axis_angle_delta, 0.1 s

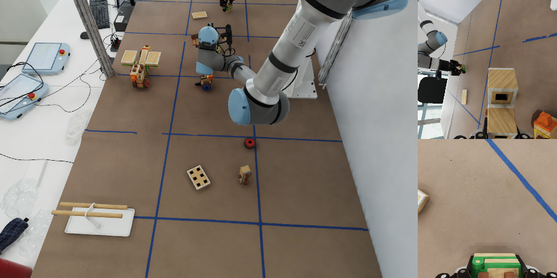R 333 -675 29, 0 -1 -100, -66 -76 1, 64. L 411 -82 191, -7 -80 -60, -15 60 -79, 32. Camera 385 1124 1007, 2 -57 -82, -100 -4 0

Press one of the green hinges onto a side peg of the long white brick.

right position: 0.8 5.0 5.0; rotation: 0.09 -0.33 0.94 16.9; gripper: 2.4
left position: -0.9 0.3 -0.7; rotation: 0.67 -0.63 -0.39 2.4; gripper: 0.0
